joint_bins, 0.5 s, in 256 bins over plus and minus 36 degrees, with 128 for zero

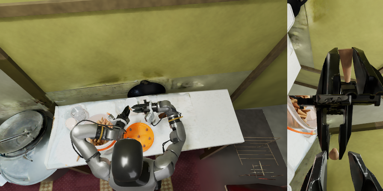R joints -66 -42 31 31 19 -59 63, 310 0 305, 3 97 -24, 22 22 95, 25. L joints -124 58 -107 -46 97 -47 -62, 324 34 290, 93 -32 -15, 22 18 96, 15. Camera -88 -49 1114, 52 -1 -86, -1 -100 0

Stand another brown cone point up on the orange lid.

127 132 128 125 120 133 122 74 128 128 128 128 128 128 128 38
